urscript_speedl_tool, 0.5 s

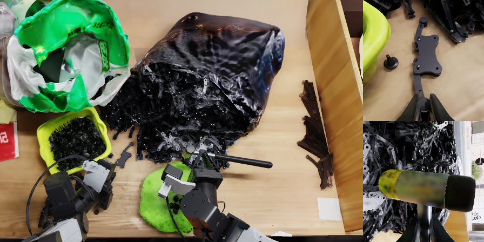R 61 748 263, -1 23 97, 18 -96 23, 11. L -187 877 251, 39 58 72, 88 0 -47, 11. Camera 890, 1 90 43, 100 -1 0

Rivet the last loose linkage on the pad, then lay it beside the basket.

speedl(in_tool([0.000, 0.000, 0.000, 0.00, 0.00, 0.00]), a=5) # right
rq_move(255) # right
speedl(in_tool([0.067, 0.002, -0.038, -0.02, 0.00, 0.02]), a=5) # left
rq_move(255) # left
